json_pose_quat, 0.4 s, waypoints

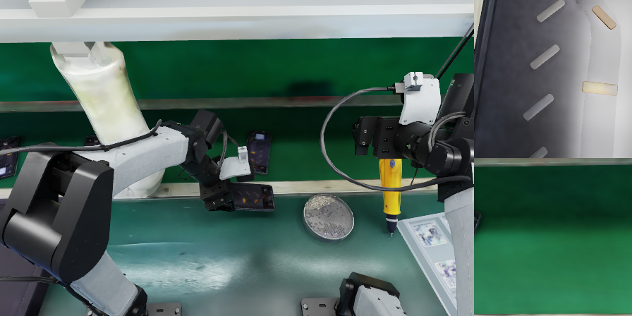R 271 -273 305, 83 1 -56, 0 -100 -1, 98. L 269 25 81, 1 -44 -90, -99 -14 5, 83. Camera -84 13 677, 62 -2 -79, -3 -100 0
{"right": {"position": [0.271, -0.273, 0.305], "rotation": [0.004, -0.884, 0.000, -0.468], "gripper": 0.098}, "left": {"position": [0.269, 0.025, 0.081], "rotation": [0.166, 0.739, -0.635, 0.153], "gripper": 0.083}}

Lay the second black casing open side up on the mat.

{"left": {"position": [0.198, -0.013, 0.101], "rotation": [0.225, 0.461, -0.852, 0.105], "gripper": 0.059}}
